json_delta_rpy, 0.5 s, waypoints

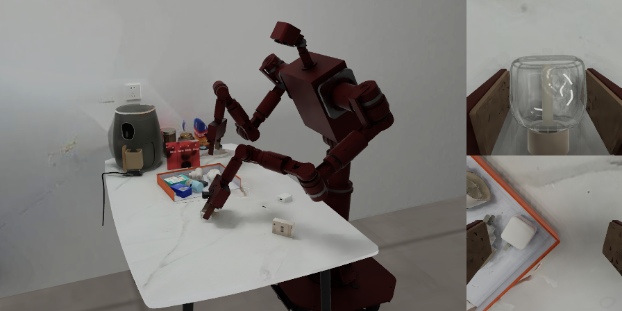R 372 -289 120, 12 -10 -99, -62 -78 0, 74. L 542 142 21, 48 -11 -87, -21 -98 0, 46. Camera 986 1678 841, -32 -88 -34, -94 34 0

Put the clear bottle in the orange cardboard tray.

{"right": {"position": {"x": -0.2, "y": 0.1, "z": -0.3}, "rotation": {"roll": 0.0, "pitch": 0.1, "yaw": 0.0}}, "left": {"position": {"x": -1.2, "y": 0.4, "z": 21.6}, "rotation": {"roll": 0.3, "pitch": 0.1, "yaw": 0.5}, "grip": 0.49}}
